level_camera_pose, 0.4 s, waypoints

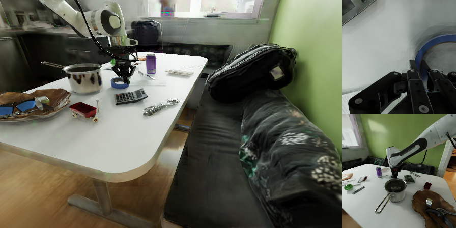R -225 294 838, 12 99 -7, -95 13 27, 12. Camera 324, 1 50 87, 100 -3 0
R444574460512599493405513527012

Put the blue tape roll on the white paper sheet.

R443573459512599493405513527026
